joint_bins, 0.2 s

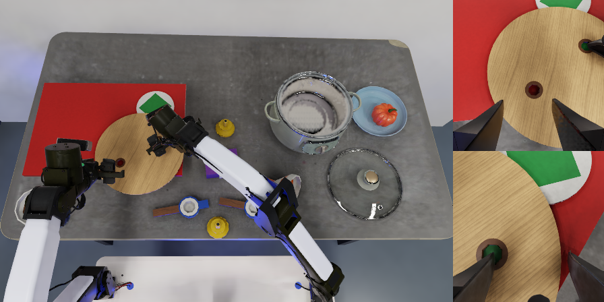R joints 50 138 133 -52 9 13, 411 131 118, 44 28 -85, 54 -84 0, 66. L joints -2 60 59 -49 2 3, 289 287 214, 61 -5 -79, -9 -100 0, 43. Camera -1 -3 993, 38 -3 -92, -1 -100 3

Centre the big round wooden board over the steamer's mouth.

128 129 125 132 128 128 189 128 128 128 128 128 128 122
